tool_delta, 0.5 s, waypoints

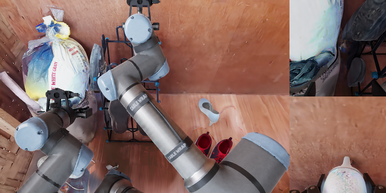R -13 478 690, 1 55 83, 100 0 -2, 63. L -273 653 387, 1 73 68, 100 0 -2, 88. Camera 1065, 0 83 56, 100 0 0

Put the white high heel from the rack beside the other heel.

R547500456500517500460 L500500500500500500501
